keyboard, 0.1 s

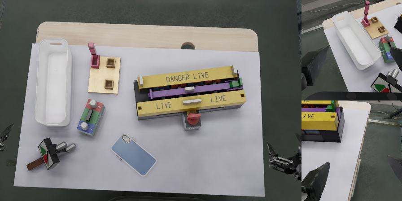R 382 1087 178, -19 64 75, 96 -5 29, 86. L -390 943 212, 36 61 71, 88 2 -47, 87. Camera 1230, 0 97 26, 100 0 0

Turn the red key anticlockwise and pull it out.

R> a22 w7 k3 q7 l3 x22 L> d22 f7 w5 k1 e4 j1 x17
